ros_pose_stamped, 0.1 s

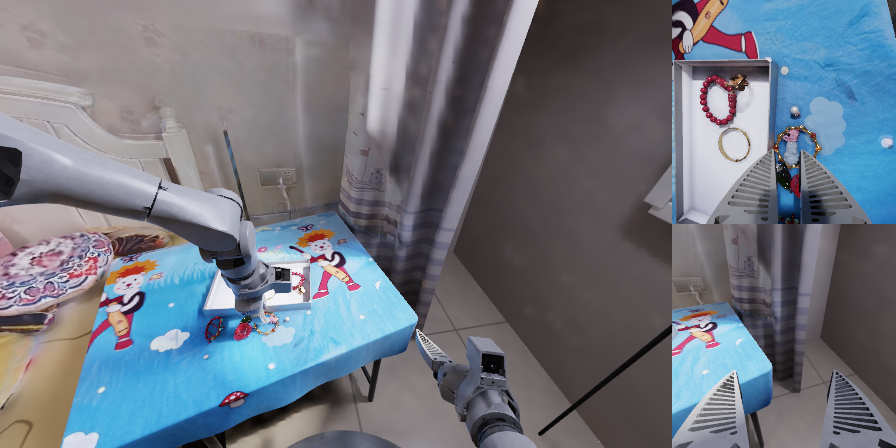R 391 -227 105, 88 -12 -47, -13 -99 0, 119. L 501 223 44, 26 4 -97, -96 -13 -26, 31. Base. Camera 49 27 670, 81 0 -59, 0 -100 0
right_pose: {position: {x: 0.3905, y: -0.2269, z: 0.1048}, orientation: {x: 0.854, y: -0.057, z: 0.515, w: 0.036}}
right_gripper: {position: 0.1193}
left_pose: {position: {x: 0.5009, y: 0.2225, z: 0.0440}, orientation: {x: -0.748, y: 0.650, z: -0.084, w: 0.101}}
left_gripper: {position: 0.0309}
base: {forward: 0.0000, left: 0.0000, turn_left: 0.000}

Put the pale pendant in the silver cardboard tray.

right_pose: {position: {x: 0.3907, y: -0.2271, z: 0.1049}, orientation: {x: 0.854, y: -0.057, z: 0.515, w: 0.036}}
right_gripper: {position: 0.1192}
left_pose: {position: {x: 0.5004, y: 0.2225, z: 0.0342}, orientation: {x: -0.748, y: 0.650, z: -0.084, w: 0.101}}
left_gripper: {position: 0.0320}
